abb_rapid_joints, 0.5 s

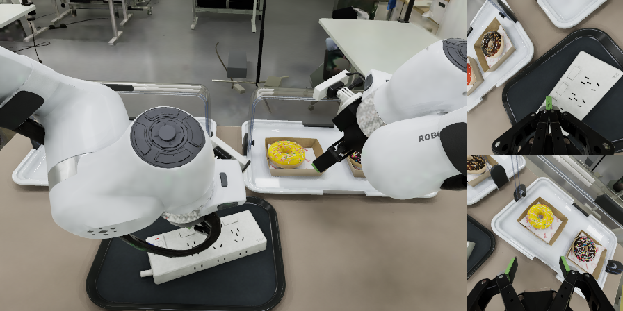R joints 19 -16 4 -156 2 173 -17, 481 -210 115, 50 19 -85, 60 -78 18, 88. L joints 0 -18 -50 -153 23 157 -38, 345 75 54, 45 2 -89, -47 -84 -26, 0. Camera -70 11 538, 79 -2 -61, 0 -100 4
T_ROB_R: MoveAbsJ [18.9,-16.2,4.2,-155.9,2.4,173.0,-17.1], vmax, fine, tool0;
T_ROB_R: g_MoveTo 87.6;
T_ROB_L: MoveAbsJ [-0.5,-17.7,-50.3,-152.8,22.7,156.7,-37.7], vmax, fine, tool0;
T_ROB_L: g_MoveTo 0.0;

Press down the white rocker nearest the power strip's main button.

T_ROB_L: MoveAbsJ [3.3,-15.9,-53.5,-152.8,26.5,158.5,-41.1], vmax, fine, tool0;
